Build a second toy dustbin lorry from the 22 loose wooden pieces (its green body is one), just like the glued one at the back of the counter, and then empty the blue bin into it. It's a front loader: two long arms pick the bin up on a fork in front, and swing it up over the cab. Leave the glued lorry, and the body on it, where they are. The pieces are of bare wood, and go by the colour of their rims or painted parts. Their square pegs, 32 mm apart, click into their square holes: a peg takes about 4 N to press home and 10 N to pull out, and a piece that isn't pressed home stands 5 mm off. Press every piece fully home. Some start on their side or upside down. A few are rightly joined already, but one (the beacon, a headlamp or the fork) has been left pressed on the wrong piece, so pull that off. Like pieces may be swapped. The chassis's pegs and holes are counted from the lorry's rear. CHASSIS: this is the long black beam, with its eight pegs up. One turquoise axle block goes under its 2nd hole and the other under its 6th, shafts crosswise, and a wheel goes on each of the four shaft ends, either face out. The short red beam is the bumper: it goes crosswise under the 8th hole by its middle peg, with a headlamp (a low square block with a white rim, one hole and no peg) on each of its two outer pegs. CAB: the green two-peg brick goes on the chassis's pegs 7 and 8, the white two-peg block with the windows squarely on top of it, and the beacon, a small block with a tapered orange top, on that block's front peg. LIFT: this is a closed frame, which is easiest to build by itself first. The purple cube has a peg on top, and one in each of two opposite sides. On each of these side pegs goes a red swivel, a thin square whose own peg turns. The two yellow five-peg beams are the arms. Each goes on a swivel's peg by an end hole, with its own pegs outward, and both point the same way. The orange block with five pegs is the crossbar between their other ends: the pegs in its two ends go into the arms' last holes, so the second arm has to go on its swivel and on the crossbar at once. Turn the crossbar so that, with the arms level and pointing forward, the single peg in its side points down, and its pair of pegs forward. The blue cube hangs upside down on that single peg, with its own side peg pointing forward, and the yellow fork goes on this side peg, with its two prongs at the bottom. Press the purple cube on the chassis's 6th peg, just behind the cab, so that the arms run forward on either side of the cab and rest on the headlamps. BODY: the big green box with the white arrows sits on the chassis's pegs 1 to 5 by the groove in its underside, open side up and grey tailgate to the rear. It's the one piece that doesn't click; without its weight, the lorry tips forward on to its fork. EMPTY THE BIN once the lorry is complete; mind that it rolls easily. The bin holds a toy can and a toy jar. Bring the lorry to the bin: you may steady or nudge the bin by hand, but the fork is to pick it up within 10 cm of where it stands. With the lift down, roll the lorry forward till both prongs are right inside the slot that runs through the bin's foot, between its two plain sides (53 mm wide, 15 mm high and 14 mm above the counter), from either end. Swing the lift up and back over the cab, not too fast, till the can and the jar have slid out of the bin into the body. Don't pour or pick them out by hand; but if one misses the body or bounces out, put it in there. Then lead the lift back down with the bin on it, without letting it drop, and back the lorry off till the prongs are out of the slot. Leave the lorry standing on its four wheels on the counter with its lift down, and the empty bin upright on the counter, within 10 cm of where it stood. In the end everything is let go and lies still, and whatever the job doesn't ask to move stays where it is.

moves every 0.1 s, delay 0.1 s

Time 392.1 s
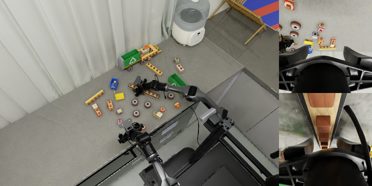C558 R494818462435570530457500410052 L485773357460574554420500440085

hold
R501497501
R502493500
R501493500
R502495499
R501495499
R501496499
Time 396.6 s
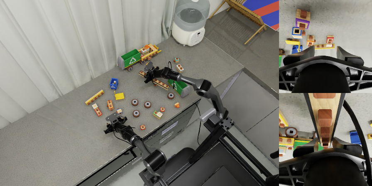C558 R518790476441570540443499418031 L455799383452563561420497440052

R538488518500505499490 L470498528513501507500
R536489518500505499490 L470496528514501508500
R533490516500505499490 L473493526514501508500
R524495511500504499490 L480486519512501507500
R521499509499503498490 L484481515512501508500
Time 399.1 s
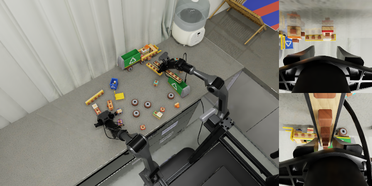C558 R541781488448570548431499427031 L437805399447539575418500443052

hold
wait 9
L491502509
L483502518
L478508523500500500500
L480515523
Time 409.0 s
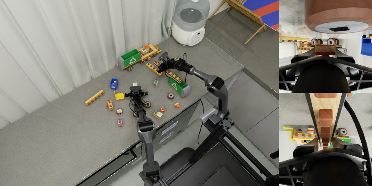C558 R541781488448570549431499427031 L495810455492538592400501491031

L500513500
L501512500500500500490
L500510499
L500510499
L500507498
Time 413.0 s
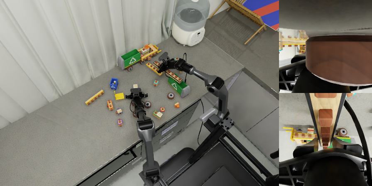C558 R541781488448570549431499427031 L496815455492537593400500491037

L500501500499500500509
hold
hold
hold
hold
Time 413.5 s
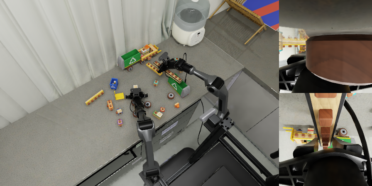C558 R541781488448570549431499427031 L496815455492538592400500491041

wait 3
L500495490
L501490480
R492503493502493496490 L501485472
R485506486504487493490 L500478471
R475511477505482491490 L496472470500499501500
R468514470504481491490 L492466469499498501500
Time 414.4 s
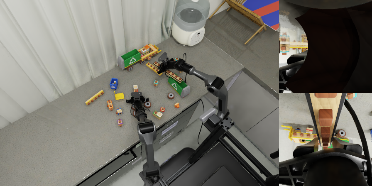C558 R538784485447572545441507420031 L497817440492548587401502490041

R472511474503485493490 L491463480501498502500
R474509476502487494490 L488458482503497502500
R475508476502487494490 L487458479504496502500
R475509475502487494490 L484459473503495502500
R481507480501490495490 L487464484504497502500
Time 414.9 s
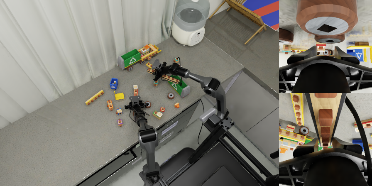C558 R528788476445574539456514411031 L494811426488556582401501484041

R481507479501490495490 L486466484504496502500
R478508477502489494490 L485467480504495502500
R475509474502488494490 L483466474503495502500
R481507479501490495490 L485470483504496502500
R481507478502490495490 L485471483504495502500
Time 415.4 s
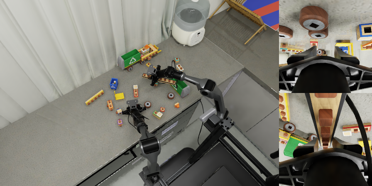C558 R519792468445577533471519406031 L489805413482560578403501477041

R480507476502489494490 L484471479504495503500
R477508474502488493490 L482470473503494503500
R483506479502490494490 L485474483504495503500
R484505479502490494490 L484475483504495503500
R482505477502489494490 L482475479504494503500
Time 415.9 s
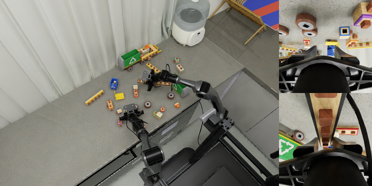C558 R512796460447580528486524404031 L485799401475562574405500468041

R480505476502487494490 L480474473503493503500
R486504480501490495490 L484477482503494503500
R489503481501490495490 L484478482503494503500
R489502482502489494490 L482477479503492502500
R488501481502487493490 L479476473503491503500
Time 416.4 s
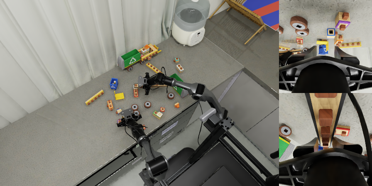C558 R504799454449583523503529404031 L480793386467563570410500457041

R492500483501490494490 L482480482503493503500
R497498487500494496490 L482481481503493503500
R500496491499497498490 L481480478503492503500
R501495493 L479478472503490503500
R501494493 L482481481502492503500
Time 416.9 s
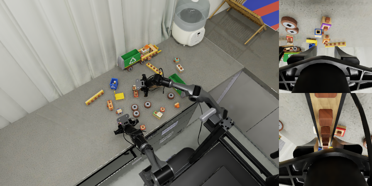C558 R503800452450584521510530405031 L475789374458563565416500446041

R502494494 L481482481502491503500
R501495494 L479481477502490503500
R500495496 L476478471502487503500
R500495497 L480482479502490503500
R500496499 L480482480501490502500
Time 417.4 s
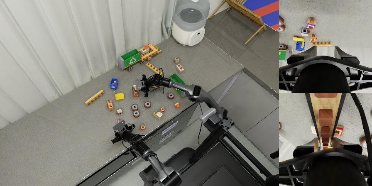C558 R503800450451585519511528405031 L470784359449564557426500433041

R501497500 L477480477501488502500
R501497500 L475477471501486502500
R501498500 L479478483502490503500
L478478482501490503500
L476477478501488502500
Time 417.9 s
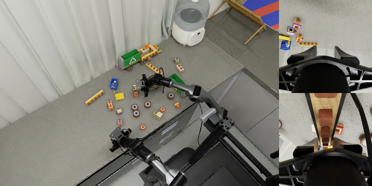C558 R503798450450585520511529405031 L466782349442566547437500422041

R500503500 L475476474500486502500
R500502500 L475476473500486501500
L475478475499487501500
L476479478499488501500
L478482484499490501500
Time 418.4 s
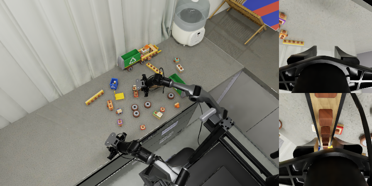C558 R503799450451585520511529405031 L461776334436569533455501411041

L479484488499492500500
L480486490498493499500
L480487491498494499500
L481490493498495499500
L481490495499495500500
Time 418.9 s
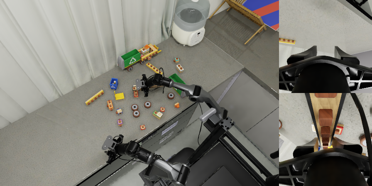C558 R503799450451585520511529405031 L459773329436573526464501407041

L482490496499496500500
L482490496499496500500
L482491495499496500500
L483491498499497501500
L484492501
